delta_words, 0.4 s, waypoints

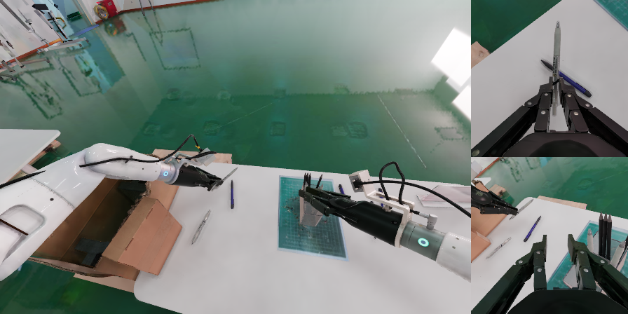R 160 528 289, -61 41 68, 79 40 46, 31. L -140 605 402, 46 82 36, 61 0 -79, 9. Camera 707, -9 75 65, 99 12 0

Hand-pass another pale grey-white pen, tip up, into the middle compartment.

R left 28 up 12 away 10 tipnear 4 tipleft 6 open 1 L right 38 up 19 near 21 tipaway 2 cw 2 tipright 9 close 9
